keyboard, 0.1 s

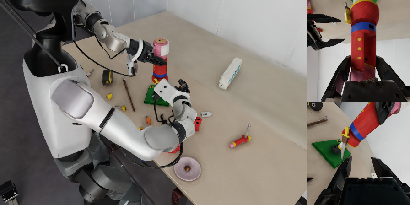R 77 523 641, -6 20 98, 63 -75 19, 49. L 29 447 701, 83 51 21, -25 0 97, 52. Camera 624, 0 69 73, 100 0 0

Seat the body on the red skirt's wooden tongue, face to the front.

L> f3 x14
